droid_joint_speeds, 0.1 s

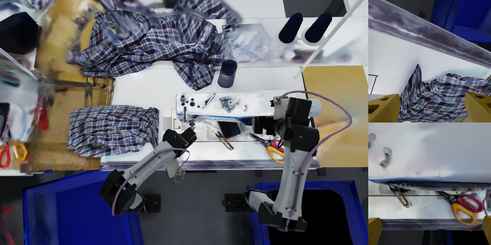R joints -12 76 97 -82 -7 -11, 276 -288 315, 48 2 -88, 1 -100 -1, 94. L joints -44 90 68 -82 -18 104, 190 133 131, 5 37 -93, -49 82 30, 59. Camera -3 15 1140, 32 2 -95, -1 -100 -2

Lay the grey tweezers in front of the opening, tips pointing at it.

[0.00, 0.00, 0.00, 0.00, 0.00, 0.00, 0.00, 0.00, 0.01, 0.01, -0.01, 0.00, 0.00, 0.37]
